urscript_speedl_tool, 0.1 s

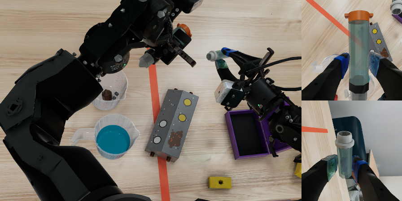R 273 658 398, -54 22 81, 20 -90 38, 19. L 142 610 381, 36 89 29, 71 -6 -70, 27. Camera 865, 17 91 39, 98 -18 0

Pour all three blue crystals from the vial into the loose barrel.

speedl(in_tool([0.041, 0.079, 0.106, -0.17, 0.45, -0.61]), a=5) # right
rq_move(255) # right
speedl(in_tool([0.002, 0.014, 0.001, 0.00, 0.00, 0.00]), a=5) # left
rq_move(255) # left
